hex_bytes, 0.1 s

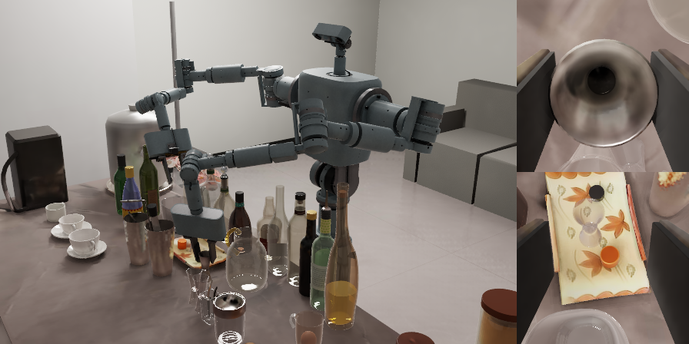R -282 707 1870, 26 79 -56, -90 0 -43, 47. L -159 834 1544, 9 96 25, 94 0 -34, 43. Camera 958, 0 34 94, 100 0 0

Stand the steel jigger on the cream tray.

80080080080080080079C8E479981F8407F46FBAF5
